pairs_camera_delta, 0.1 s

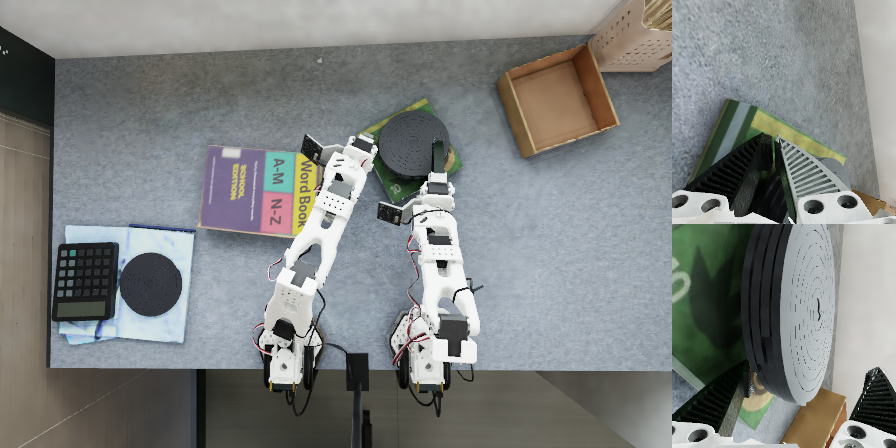R 159 -97 654, 7 -80 59, 1 -59 -80, 54. L 60 -158 676, 33 -69 65, 25 -60 -76, 0. Camera 725, -6 -4 -100

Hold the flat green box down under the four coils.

R: position x=-1 y=+3 z=+3 rotation rx=-7.4 ry=-0.2 rz=+0.5 grip=+7 | L: position x=-1 y=+2 z=+5 rotation rx=-0.1 ry=-0.1 rz=+0.0
